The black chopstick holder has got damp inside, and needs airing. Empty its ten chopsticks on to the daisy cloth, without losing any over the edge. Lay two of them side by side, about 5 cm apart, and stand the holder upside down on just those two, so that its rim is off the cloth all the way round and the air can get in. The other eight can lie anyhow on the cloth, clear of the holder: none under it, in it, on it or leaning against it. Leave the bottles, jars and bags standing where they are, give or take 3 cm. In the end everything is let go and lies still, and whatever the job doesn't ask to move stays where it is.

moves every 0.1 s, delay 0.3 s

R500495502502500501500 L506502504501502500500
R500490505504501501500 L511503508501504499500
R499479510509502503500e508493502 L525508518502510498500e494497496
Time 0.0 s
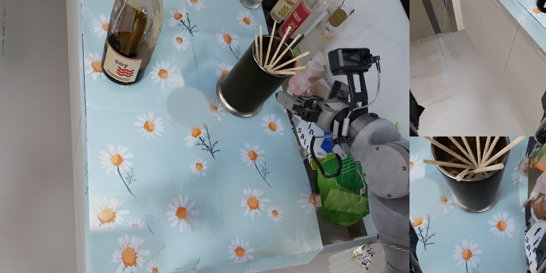C558 R598627347476556579596500529121e658641254 L435625292522526594597499477121e474647190

R497469514514502504500e507493503 L536511526503515498500e492497500
R499462515517502503500 L546518531503518497500
R499456516519503505500 L551517536505520496500
R499453514520503506500 L554517539505521496500
R500452511520503506500 L558526536502523498500e437461498
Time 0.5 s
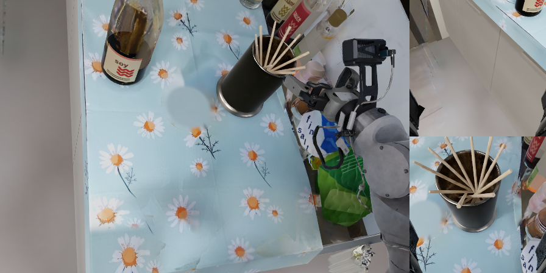C558 R598617352476541588596500526121e659639254 L447629299538522590592499462121e471645190

R501451507520503506478 L559528535501523498500e442464520
R502451504520503506478 L555525535502523498500
R502457501518502505464 L555519532502523499500
R502462499515502505476 L555514529502522501500
R502473499510501503478 L559507519500523506500
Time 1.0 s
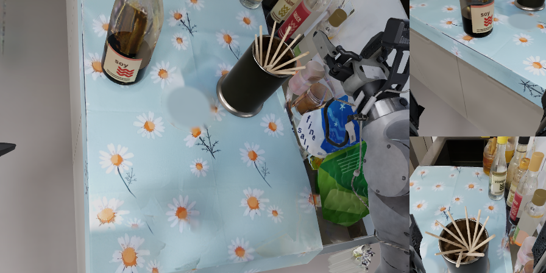C558 R600590358481501598598499519102e655642256 L477638318572509569569498428121e449631199

R502483500507501502489 L561501511499524510500e479462558
R501492501503501501494 L564493504499524512500
L564490500498524514500
L566488496498525515500e500443566
L565488496498526516500
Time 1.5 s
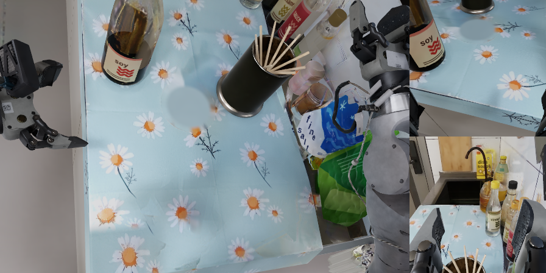C558 R600578358483483597598500517071e653643257 L505641325591516538538502408121e438617225

L564490498498524515500
L563490500499523515500
L553497505500513510500
L542503512501503506500
L533510519502491497500
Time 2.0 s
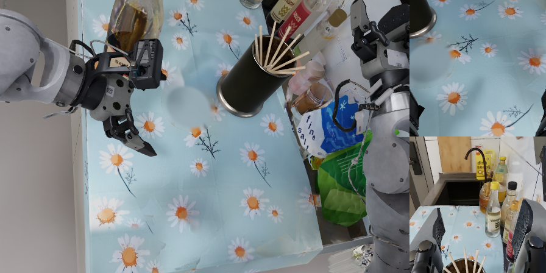C558 R600578358483483597599500517071e653643257 L539636322593537497496502400121e444592256

L528512524503482491500
L522518523502478489500e499521498
L522517522502478488500e501526498
L522517522503478487500
L524517522503477487500
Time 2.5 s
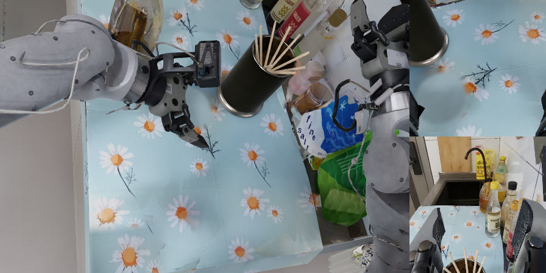C558 R600578358483483597599500517071e653643257 L558639332593535509508506400121e456586268

L524517522502477487500
L525517521502478486500
L522516520502480488500e528545499
L520515518502482490500e530542498
L513509513502487492500
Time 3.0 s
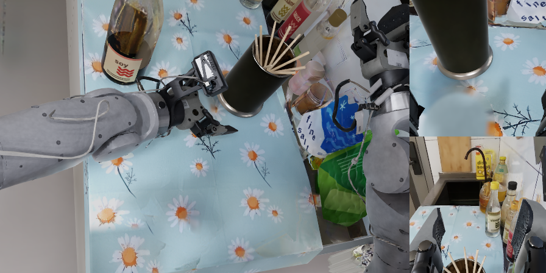C558 R600578358483483597599500517071e653643257 L569646346585513551551506414121e461602268

L510507506501493495500
L503503505500496498500
L502501501
hold
hold
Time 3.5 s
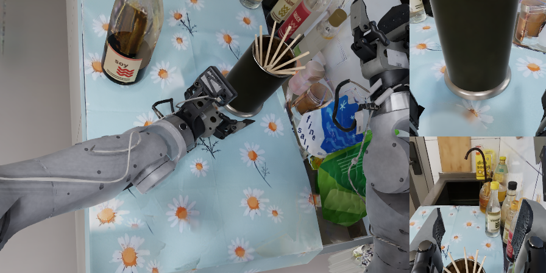C558 R600578358483483597599500517071e653643257 L576651353571500570570500429121e472616267

hold
L502501503
L505502506
L511503514
L516504519
L519504523
L520504525
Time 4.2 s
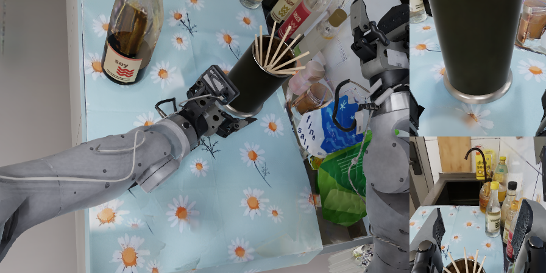C558 R600578358483483597599500517071e653643257 L578652355571500571571500429121e475617268

L518503523
L516501520
L513501516
L511499513
L507500508
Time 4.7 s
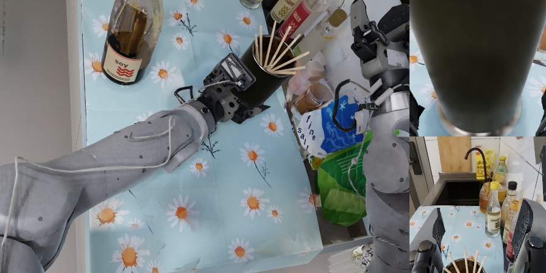C558 R600578358483483597599500517071e653643257 L588654367571500570570500429121e492618271

L504499505
L501500503500500499460
L501499501500500499460
L500500500500500500460
L500500500500500500460
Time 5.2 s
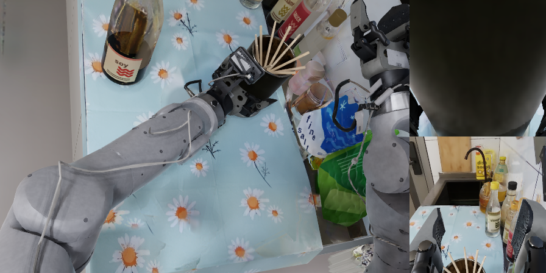C558 R600578358483483597599500517071e653643257 L592654371571500571571500429113e500618272

L500500500500500500460
hold
L500497500
L500494500
L500487500
L500481501
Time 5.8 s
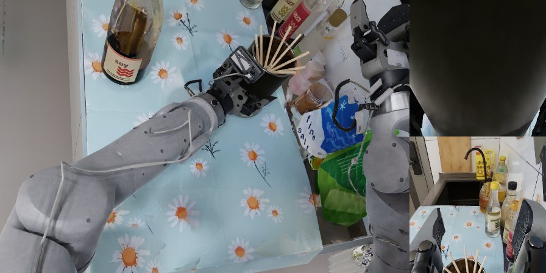C558 R600578358483483597599500517071e653643257 L592654370571500571571500429113e500618272

L500476502e489497501
L501475501e489497501
L500481501
L501486500
L500491501
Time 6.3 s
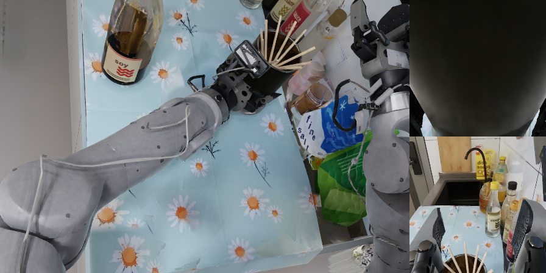C558 R600578358483483597599500517071e653643257 L592648370571501571571500429113e496617273

L500493502
L500495502
L500495502
L500494501
L501494501
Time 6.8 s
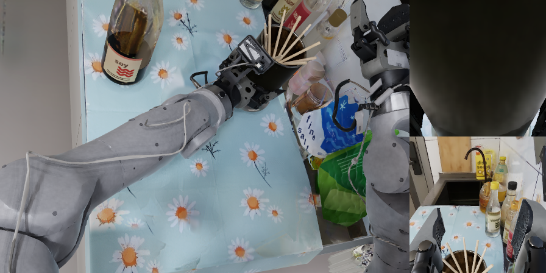C558 R600578358483483597599500517071e653643257 L592645370571501571571499429113e494616273

L501496501
L500498501
hold
hold
hold
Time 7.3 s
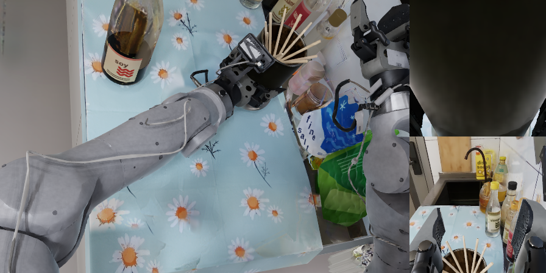C558 R600578358483483597599500517071e653643257 L592644371571501571571499429113e494616273

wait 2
L500500500498499498490
L501499500497499495490
L502500499492497490490
L502500498488495486490
L503499497485494481490
L504499497483494479490
L503501499482494478490
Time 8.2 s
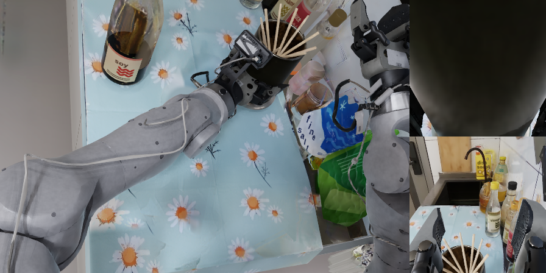C558 R600578358483483597599500517071e653643257 L592642371567499574573483434113e495618272

L502501499482495477490
L499504501481496476490
L497506504480498475490
L494508507480499474490
L491510508480498474490e512514489
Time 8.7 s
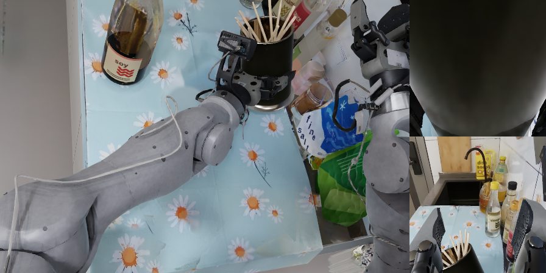C558 R600578358483483597599500517071e653643257 L592642372559500581565441452113e497624268

L490510509480498474490e512512489
L490510509480499473490
L486508511480500475490
L482508513480500476490
L479505514481500477490
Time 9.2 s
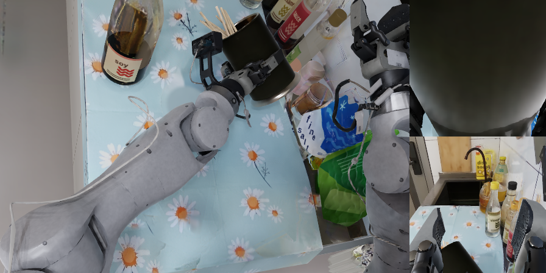C558 R600578358483483597599500517071e653643257 L587646377557504582525404487113e502629264

L479504513481500478490
L482500512483500481490
L486496511486501483490
L490494508488502484490
L490494507489501485490
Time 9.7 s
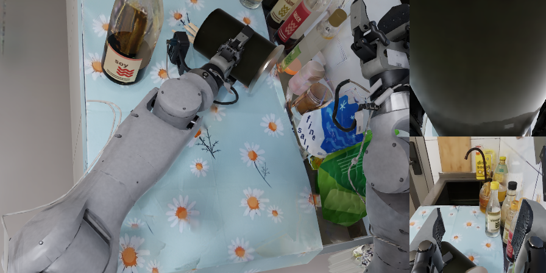C558 R600578358483483597599500517071e653643257 L576649385560512579487404524113e503629264

L497492503491501487490
L503492499492501488490
L515492491494502491490
L523492485495502493490
L531493479496502495490
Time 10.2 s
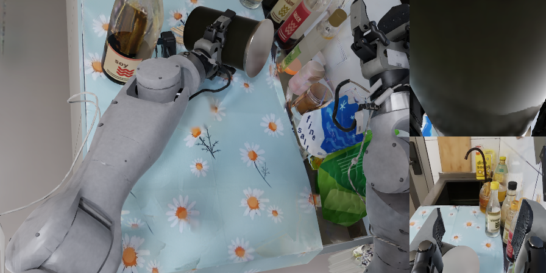C558 R600578358483483597599500517071e653643257 L572648388563513576467415542113e504627265

L533492478497502495490
L535493476496503495490
L535494476496503495490
L534492475496503495490e505507491
L533492474495504495490e504507492
